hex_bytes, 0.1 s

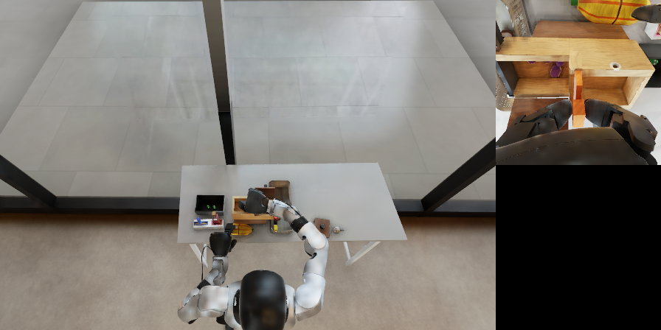R 5 1047 481, -7 88 47, -100 -5 -4, 10, tips -18 90 121, -16 108 113, -53 60 56. L -70 1147 382, 41 68 60, 4 -67 74, 50, tips 5 53 129, 5 111 133, 42 40 59. Camera 1204, -1 85 53, 100 1 0

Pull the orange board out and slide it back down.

8107FE81F800800800FFF800800800800800800800800800800800800800800800679800800800800800800800800800
